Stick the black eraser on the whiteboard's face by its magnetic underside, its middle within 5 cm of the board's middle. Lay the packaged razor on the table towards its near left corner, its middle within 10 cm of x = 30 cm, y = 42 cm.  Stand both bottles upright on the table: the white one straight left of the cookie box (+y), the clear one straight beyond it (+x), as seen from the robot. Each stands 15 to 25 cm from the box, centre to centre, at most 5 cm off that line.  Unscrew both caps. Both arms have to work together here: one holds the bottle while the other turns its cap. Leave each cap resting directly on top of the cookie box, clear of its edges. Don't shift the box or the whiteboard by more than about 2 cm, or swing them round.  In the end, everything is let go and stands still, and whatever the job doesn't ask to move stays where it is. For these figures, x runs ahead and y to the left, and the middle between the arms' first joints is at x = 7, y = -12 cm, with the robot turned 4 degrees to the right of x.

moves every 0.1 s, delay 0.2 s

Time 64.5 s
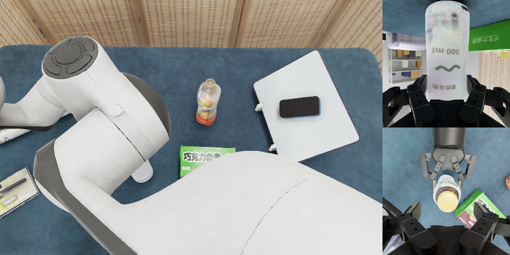C568 R463657302500600499575500566082e539550221 L465688301561517423578502562060e398584281

R501524500 L498503500
R502517499 L499502500
R502511499
R503506499
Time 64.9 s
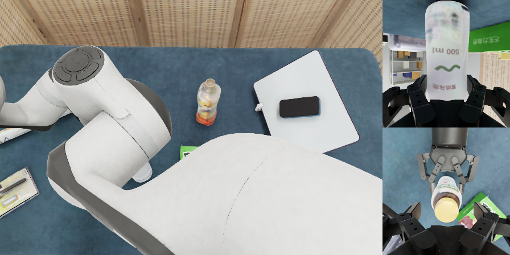C568 R462663303500600498575501566082e539551227 L464689301560518422579501562060e398584281

R503503500
R503503500
R504503500
R504503500
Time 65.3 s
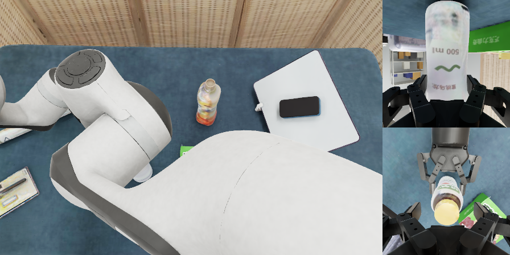C568 R462665303500600498575501566082e539551228 L464689301560518422579500561060e398584281

R504503499
R504503499
R504503499
R504503499
R504503500
R504502500
R504501500
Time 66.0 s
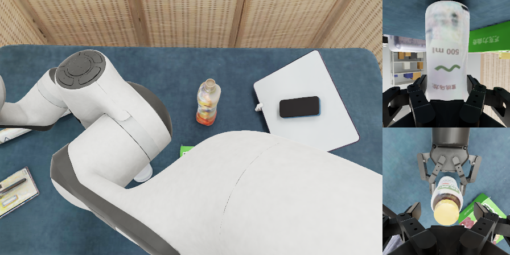C568 R462665303500600498575501566082e539551228 L464689301560518422579500561060e398584281

R503500500
R503499500
R503499500
R503499500
R503499500
R503499500
R503499500
R503499500
R503499501
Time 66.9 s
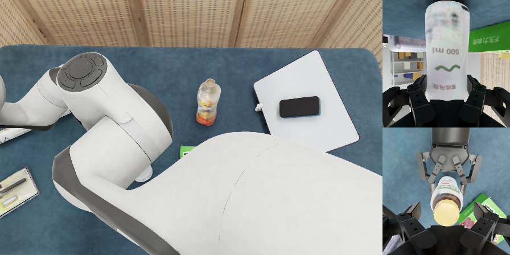C568 R462666303499600499575501566082e539551228 L464689301560518422579500561060e398584281

R503498501
R502499501
hold
hold
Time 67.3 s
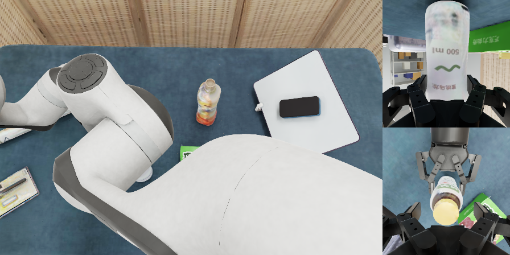C568 R462666303500600499575501566082e539551227 L464689301560518422579500561060e398584281

hold
R501500499501500500483
R501499496501500500483
R501499496500500500486
R500499496500500500495
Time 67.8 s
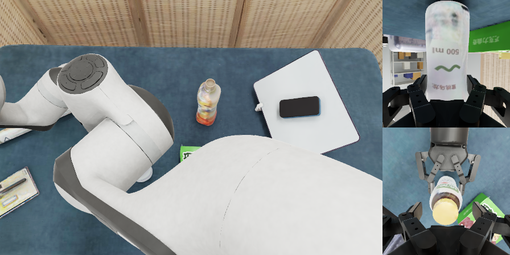C568 R463666303500600500576500566074e539551227 L464689301560518422579500561060e398584281

R499499497
R499499498
R499500498499500500460
R499500498499500500460
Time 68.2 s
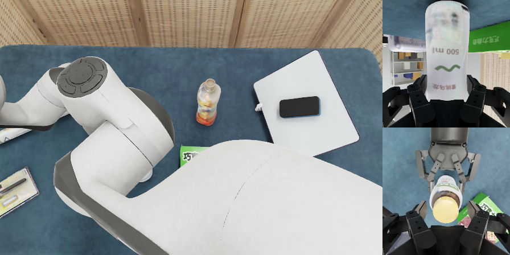C568 R463666302500600500575500566065e539551226 L464689301560518422579500561060e398584281

R499500498499500500460
R499500498499500500460
R499500498499500500460
R500500500499500500464
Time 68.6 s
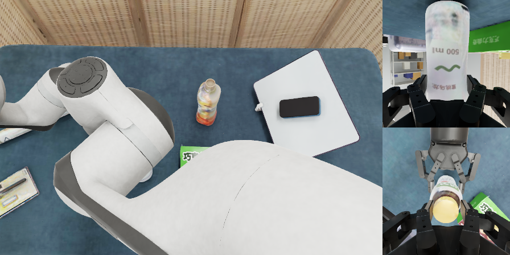C568 R463666302500600500575500566040e539551226 L464689301560518422579500561060e398584281

R500500500499500500464
R500500500499500500464
hold
hold
